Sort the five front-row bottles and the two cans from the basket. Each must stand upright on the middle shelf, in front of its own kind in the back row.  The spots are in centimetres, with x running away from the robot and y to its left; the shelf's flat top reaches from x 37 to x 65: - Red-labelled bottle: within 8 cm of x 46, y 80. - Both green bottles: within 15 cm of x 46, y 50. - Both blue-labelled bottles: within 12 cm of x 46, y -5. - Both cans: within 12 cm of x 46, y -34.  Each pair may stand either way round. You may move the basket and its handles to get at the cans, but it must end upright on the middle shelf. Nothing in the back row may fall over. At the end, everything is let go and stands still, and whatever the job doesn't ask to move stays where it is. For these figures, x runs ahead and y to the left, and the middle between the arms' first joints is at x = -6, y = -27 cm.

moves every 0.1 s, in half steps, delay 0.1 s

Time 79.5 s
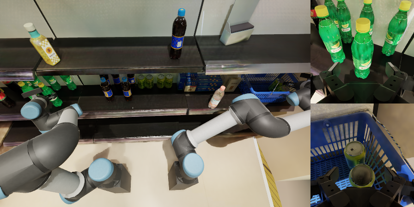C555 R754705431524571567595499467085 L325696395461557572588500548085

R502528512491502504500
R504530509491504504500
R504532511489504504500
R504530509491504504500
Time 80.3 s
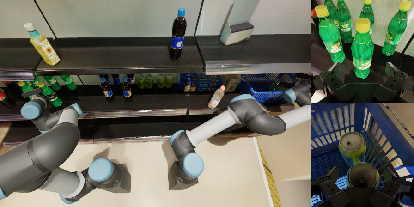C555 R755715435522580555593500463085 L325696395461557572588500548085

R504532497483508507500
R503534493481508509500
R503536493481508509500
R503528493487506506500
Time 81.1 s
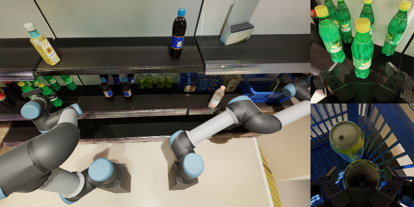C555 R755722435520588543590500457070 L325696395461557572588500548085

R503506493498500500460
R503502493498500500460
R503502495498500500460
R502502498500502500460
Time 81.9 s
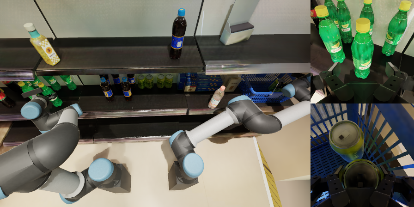C555 R755722434520588543590500457063 L325696395461557572588500548085

R486486499509502494490
R468470504519504491490
R458450501528506485490
R465442498527504483490
R473434487529502483490
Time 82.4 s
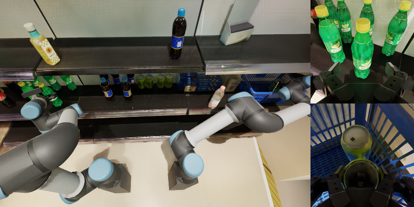C555 R749717435527580553589500454063 L325696395461557572588500548085

R478430482529500483490
R488424470529498483490
R496420464527496481490
R506416454527494481490
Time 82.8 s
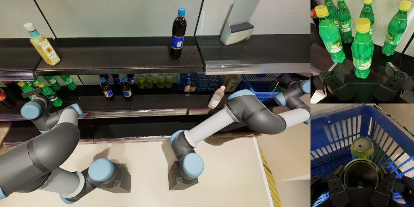C555 R746706431534567566589499455063 L325696395461557572588500548085

R510418452527492483490
R513416449527492483490
R513418449528494485490
R515418447528496485490
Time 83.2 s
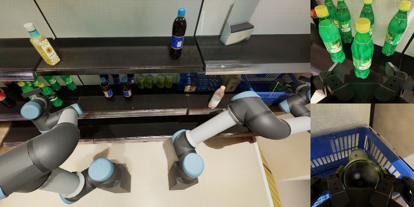C555 R748694423536551578591498459063 L325696395461557572588500548085

R515418447528498485490
R514420445522498488490
R514422445521498490490
R515426438515496493490
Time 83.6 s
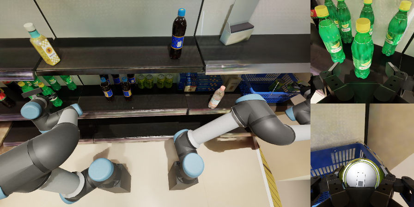C555 R751682414537537585592498460063 L325696395461557572588500548085

R515428436511494492490
R508450456505496495490
R502468479
R497484496
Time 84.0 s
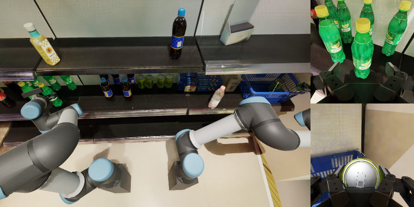C555 R753675407536532588593498463063 L325696395461557572588500548085

R499486496
R500486498
R500488498
R498492498
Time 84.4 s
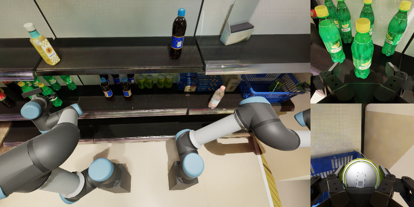C555 R753674407536532588593498462063 L325696395461557572588500548085

R498496498
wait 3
R498498498
R487494494498500500490
R471486487496502501490
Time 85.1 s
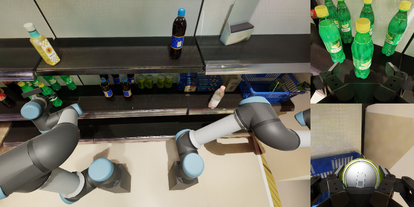C555 R752673406536532588593497462063 L325696395461557572588500548085

R451480478492504503490
R434474471491504504490
R412474465489504506490
R395478458487504506490
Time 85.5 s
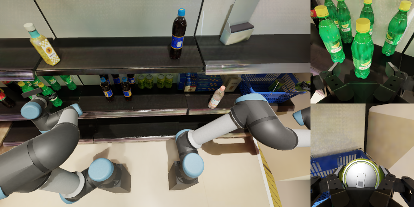C555 R741669402537537585592497461063 L325696395461557572588500548085

R374484453485506507490
R357494450483506507490
R340508447483504507490
R328524445481504507490
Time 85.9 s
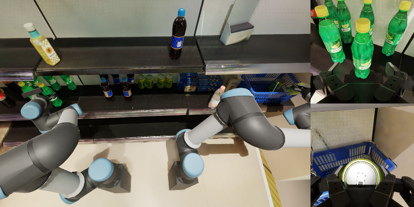C555 R716667393538546580591497458063 L325696395461557572588500548085

R316542446481502507490
R305558445479502510490
R303574446481500509490
R304590448481500509490
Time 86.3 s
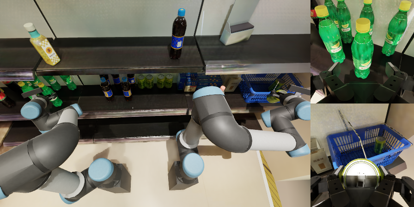C555 R682676383536558573591497458063 L325696395461557572588500548085

R308604451481500509490
R317612455482500511490
R328616458484498511490
R345618463486498511490
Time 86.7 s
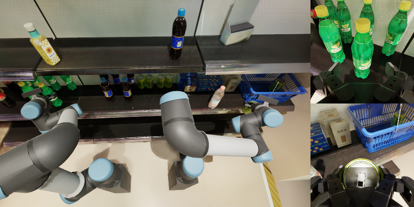C555 R648695375532567567591498458063 L325696395461557572588500548085

R362614468485496509490
R386602474487498508490
R407588478489498506490
R432568484493498505490
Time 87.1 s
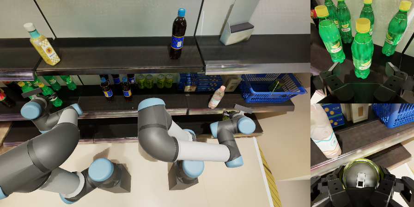C555 R626713370528573562592499460063 L325696395461557572588500548085

R458544491
R481520495
R494508499
hold
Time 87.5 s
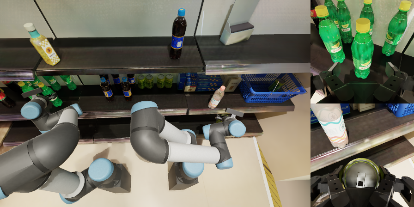C555 R621718369526575561592499461063 L325696395461557572588500548085

hold
hold
R498504500
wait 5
R498500502
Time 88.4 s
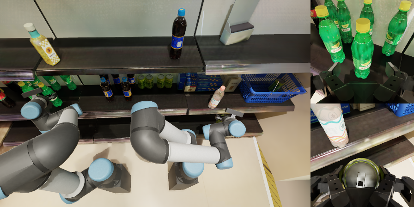C555 R621719369526575561592500461063 L325696395461557572588500548085

R492500510498498502490
R482498522496494503490
R470496536496490503490
R460494548494488503490
R449492556495486505490
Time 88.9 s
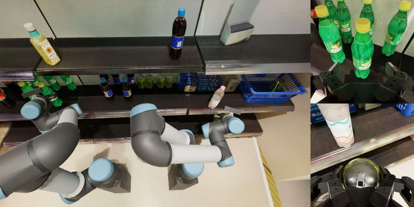C555 R616719374521577560594501465063 L325696395461557572588500548085

R439490566493482505490
R428490572493480505490
R417490580491480504490
R405490582491480504490
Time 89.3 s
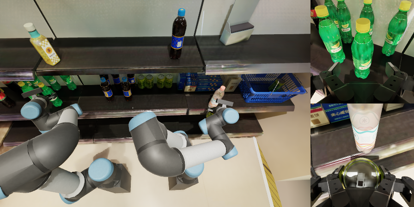C555 R603718387511581558597504476063 L325696395461557572588500548085

R393488584490478502490
R381488584492476501490
R368490582494476499490
R358490580494478499490
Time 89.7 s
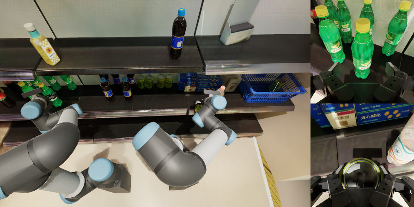C555 R582717401502584554599504490063 L325696395461557572588500548085

R347490574495478497490
R339490567495478497490
R331492557497478496490
R328492547499480496490
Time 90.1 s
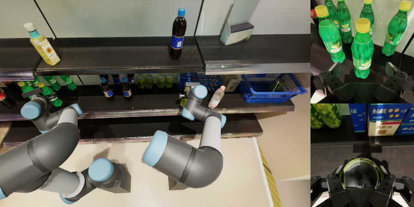C555 R553716413496586550600503504063 L325696395461557572588500548085

R327494533501482496490
R329494522504482497490
R335494511504484499490
R346494503504486499490
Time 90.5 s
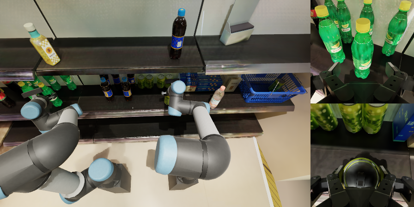C555 R522716417491586550599501515063 L325696395461557572588500548085

R361496496504488499490
R379496493504488499490
R403496491504490499490
R428494493502494500490
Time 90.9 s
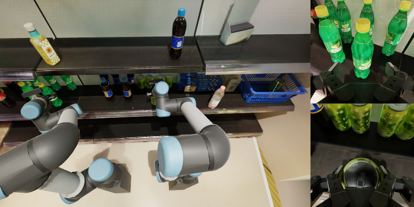C555 R499717416488585551597500523063 L325696395461557572588500548085

R457494496
R480494500
R496496503
R501494504
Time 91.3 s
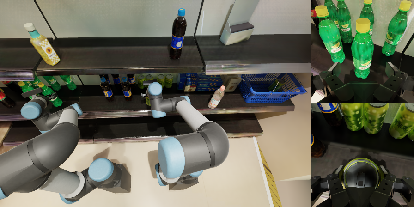C555 R493716415488585550597500524063 L325696395461557572588500548085

R501494504
R501494504
R501494504
R500496502
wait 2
R500510500498500498490
R500522500493500497490
R500534500489498498490
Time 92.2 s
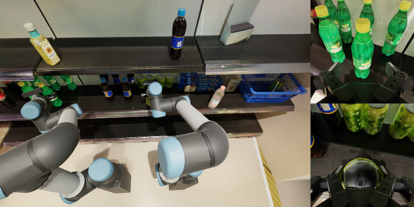C555 R494717415488586550597500524063 L325696395461557572588500548085

R500532500489498498490
R500526498492500499490
R500518498
R500512498498500500522
